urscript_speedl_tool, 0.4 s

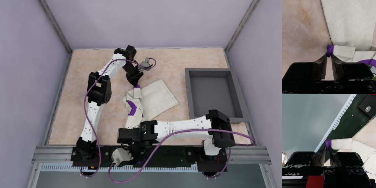R -28 836 131, -25 88 -39, -53 21 82, 11. L -61 908 592, 47 87 -13, 25 -27 -93, 13. Camera 947, -3 87 50, 100 3 0

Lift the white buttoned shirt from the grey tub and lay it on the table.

speedl(in_tool([0.000, 0.000, 0.000, 0.00, 0.00, 0.00]), a=5) # right
rq_move(255) # right
speedl(in_tool([0.001, -0.001, 0.000, 0.00, 0.00, 0.00]), a=5) # left
rq_move(255) # left
